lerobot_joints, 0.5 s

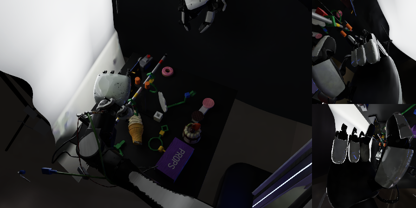R joints 16 -29 59 10 -38 -80, 429 -293 200, -12 56 -82, -98 -21 0, 30, tips 36 99 71, 38 44 76, 22 74 7, 37 72 -7, 50 71 -23. L joints 7 -69 102 82 -62 -16, 511 97 213, -27 -54 -79, 43 -81 41, 29, tips 24 -98 78, 24 -43 79, 19 -76 9, 34 -74 0, 49 -77 -18. Camera 273 443 832, 21 -50 -84, -92 -40 0
{"right_j1.pos": 15.7, "right_j2.pos": -28.9, "right_j3.pos": 58.7, "right_j4.pos": 9.9, "right_j5.pos": -38.1, "right_j6.pos": -79.7, "right_grip.pos": 33, "right_thumb_x.pos": 35.6, "right_thumb_y.pos": 99.0, "right_thumb_z.pos": 70.9, "right_index_x.pos": 37.9, "right_index_y.pos": 43.7, "right_index_z.pos": 76.2, "right_middle_x.pos": 21.9, "right_middle_y.pos": 74.3, "right_middle_z.pos": 6.7, "right_ring_x.pos": 37.4, "right_ring_y.pos": 72.2, "right_ring_z.pos": -6.6, "right_little_x.pos": 49.5, "right_little_y.pos": 71.5, "right_little_z.pos": -22.5, "left_j1.pos": 7.1, "left_j2.pos": -68.9, "left_j3.pos": 101.6, "left_j4.pos": 82.0, "left_j5.pos": -62.3, "left_j6.pos": -16.0, "left_grip.pos": 31, "left_thumb_x.pos": 24.5, "left_thumb_y.pos": -97.8, "left_thumb_z.pos": 77.9, "left_index_x.pos": 24.4, "left_index_y.pos": -42.6, "left_index_z.pos": 79.4, "left_middle_x.pos": 19.0, "left_middle_y.pos": -75.8, "left_middle_z.pos": 9.0, "left_ring_x.pos": 34.4, "left_ring_y.pos": -74.3, "left_ring_z.pos": 0.2, "left_little_x.pos": 48.8, "left_little_y.pos": -77.3, "left_little_z.pos": -18.3}

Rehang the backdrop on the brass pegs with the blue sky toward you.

{"right_j1.pos": 15.7, "right_j2.pos": -28.9, "right_j3.pos": 58.7, "right_j4.pos": 9.9, "right_j5.pos": -38.1, "right_j6.pos": -79.7, "right_grip.pos": 38, "right_thumb_x.pos": 35.6, "right_thumb_y.pos": 98.5, "right_thumb_z.pos": 70.8, "right_index_x.pos": 37.9, "right_index_y.pos": 43.8, "right_index_z.pos": 76.1, "right_middle_x.pos": 21.9, "right_middle_y.pos": 74.3, "right_middle_z.pos": 6.7, "right_ring_x.pos": 37.4, "right_ring_y.pos": 72.2, "right_ring_z.pos": -6.6, "right_little_x.pos": 49.5, "right_little_y.pos": 71.5, "right_little_z.pos": -22.5, "left_j1.pos": 7.2, "left_j2.pos": -78.1, "left_j3.pos": 104.8, "left_j4.pos": 76.7, "left_j5.pos": -43.0, "left_j6.pos": -11.8, "left_grip.pos": 29, "left_thumb_x.pos": 24.5, "left_thumb_y.pos": -97.4, "left_thumb_z.pos": 77.7, "left_index_x.pos": 24.5, "left_index_y.pos": -43.0, "left_index_z.pos": 79.3, "left_middle_x.pos": 19.0, "left_middle_y.pos": -75.8, "left_middle_z.pos": 9.0, "left_ring_x.pos": 34.4, "left_ring_y.pos": -74.3, "left_ring_z.pos": 0.2, "left_little_x.pos": 48.8, "left_little_y.pos": -77.3, "left_little_z.pos": -18.3}
